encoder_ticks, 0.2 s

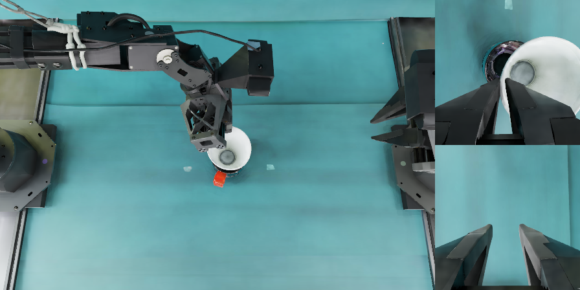R joints -4 -47 48 -3 60 -2, 23 -250 206, 8 47 -88, 100 -4 7, 21. L joints 12 10 6 -20 52 18, 42 -10 160, -20 -41 -89, -98 1 22, 2. Camera -135 0 680, 27 2 -96, 0 -100 -2
2001,1515,2599,2013,2733,2026,21,2187,2164,2112,1816,2642,2257,2

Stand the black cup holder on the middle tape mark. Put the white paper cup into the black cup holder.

2000,1525,2597,2018,2738,2012,22,2189,2168,2117,1811,2621,2261,1
